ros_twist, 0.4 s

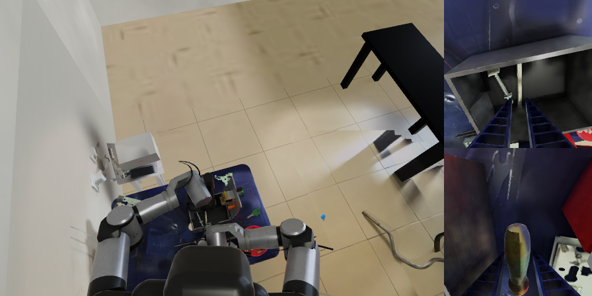R 275 5 19, 24 7 -97, -93 -26 -25, 40. L 379 29 72, 0 -6 -100, 11 -99 6, 21. Camera 73 -40 1272, 46 0 -89, 1 -100 1

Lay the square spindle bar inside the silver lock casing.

right_twist: {linear: {x: -0.020, y: -0.023, z: 0.108}, angular: {x: 0.08, y: 0.01, z: 0.02}}
right_gripper: {position: 0.040}
left_twist: {linear: {x: 0.001, y: -0.003, z: -0.050}, angular: {x: 0.04, y: -0.04, z: -0.01}}
left_gripper: {position: 0.022}
